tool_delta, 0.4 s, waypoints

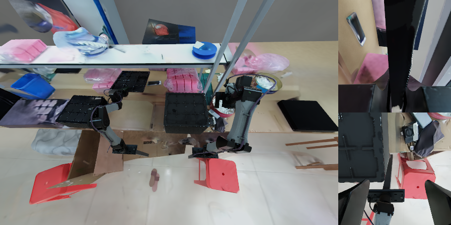R 343 571 338, 3 89 45, 100 -1 -6, 86. L -441 706 654, 1 17 98, 3 -98 17, 9. Camera 1740, -3 88 46, 100 4 0

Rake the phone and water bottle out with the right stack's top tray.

R500500500500500500501 L511453634508500499491
